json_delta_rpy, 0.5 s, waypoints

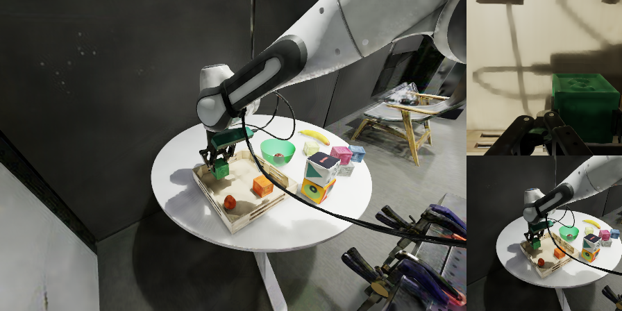R 732 249 75, 1 4 -100, 2 100 4, 49. Camera 277 484 476, 69 -45 -57, -57 -82 -4

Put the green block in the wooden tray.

{"arm": {"position": {"x": 7.1, "y": -0.6, "z": -24.5}, "rotation": {"roll": -2.1, "pitch": 0.5, "yaw": -1.4}, "grip": 0.10}}
